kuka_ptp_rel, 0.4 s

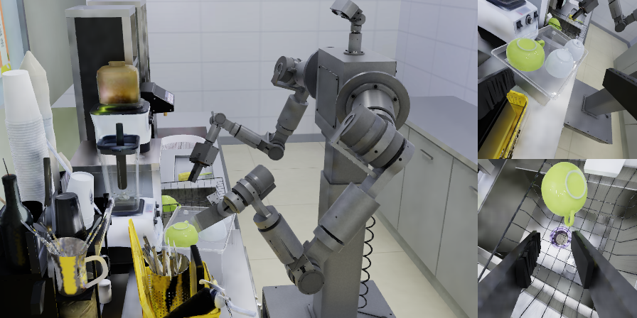R joints 105 -66 -70 -99 34 93 -16, 505 -401 327, 44 37 -82, 39 -90 -19, 31. L joints 55 69 -103 -109 -72 115 13, 441 371 526, 11 -84 -52, -89 -31 32, 95. Camera 507 1716 1192, -9 -93 -34, -100 10 0

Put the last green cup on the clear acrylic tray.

R: PTP_REL {A1 -0.89, A2 0.10, A3 0.90, A4 6.46, A5 0.34, A6 -6.28, A7 -3.34}
R: GRIP(32.2)
L: GRIP(95.8)
